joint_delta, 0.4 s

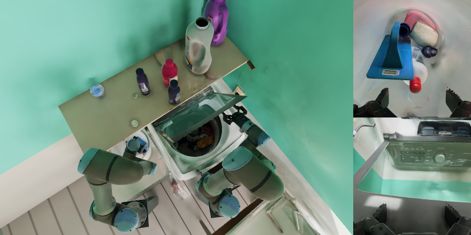R joints 38 -74 136 -179 -28 -59, 567 -393 552, 82 39 -41, -43 90 -1, 88. L joints 65 -57 138 -175 -70 -79, 463 308 276, 19 28 -94, -83 56 0, 88. Camera 146 -8 1750, 32 -4 -95, -12 -99 0

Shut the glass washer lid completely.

R507504493492497512500
